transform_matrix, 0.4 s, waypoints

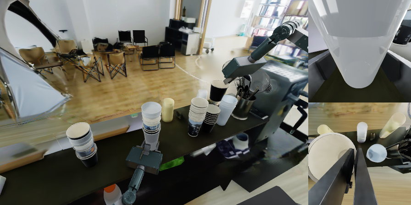R 593 -578 328, 51 0 -86, 0 -100 0, 5. L 585 -181 35, 81 -58 -7, -58 -81 0, 62. Base. Head -20 35. Camera 99 -19 654, 77 -28 -57, -33 -94 1
right matrix: 0.859 0.004 0.512 0.593 0.004 -1.000 0.002 -0.578 0.512 0.000 -0.859 0.328; gripper: 0.005
left matrix: 0.059 -0.581 0.812 0.585 -0.043 -0.814 -0.579 -0.181 0.997 -0.001 -0.073 0.035; gripper: 0.062
base: 0.000 0.000 0.000
head: -0.351 0.616

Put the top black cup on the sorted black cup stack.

right matrix: 0.867 0.004 0.498 0.595 0.004 -1.000 0.001 -0.581 0.498 0.001 -0.867 0.224; gripper: 0.001
left gripper: 0.059
head: -0.349 0.614
